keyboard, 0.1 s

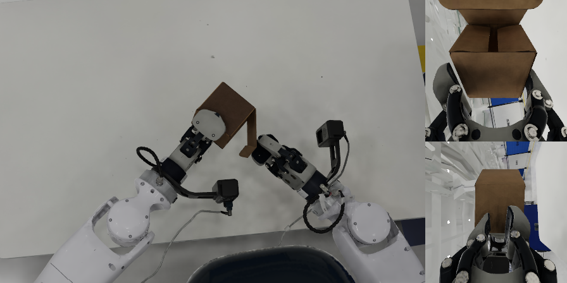R 93 1102 258, -76 -9 64, -16 99 -4, 22. L 1 1094 292, 62 14 77, -15 99 -6, 90. Camera 1297, 0 97 23, 100 0 0

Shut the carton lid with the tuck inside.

R> a3 r1 s1 x1 L> x41
